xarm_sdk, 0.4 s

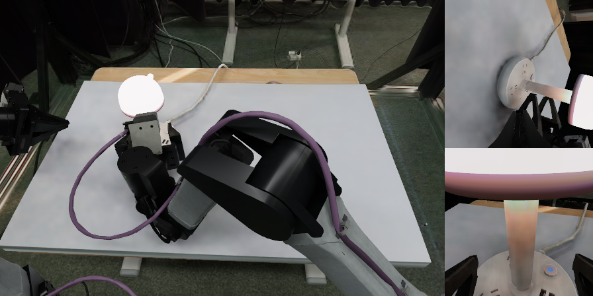R 382 178 80, 97 22 -7, 23 -97 3, 75. L 350 340 132, 57 -59 -57, 35 -46 82, 0. Camera -65 -13 565, 64 6 -77, 5 -100 -3
right.set_servo_cartesian([381.9, 177.6, 79.6, 155.6, -85.9, 37.4])
right.set_gripper_position(715)
left.set_servo_cartesian([349.6, 340.4, 132.4, 124.9, -3.2, 41.9])
left.set_gripper_position(0)

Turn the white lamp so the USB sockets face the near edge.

right.set_servo_cartesian([368.4, 167.2, 87.4, 167.0, -85.7, 46.9])
right.set_gripper_position(721)
left.set_servo_cartesian([349.6, 340.2, 132.5, 124.9, -3.2, 41.8])
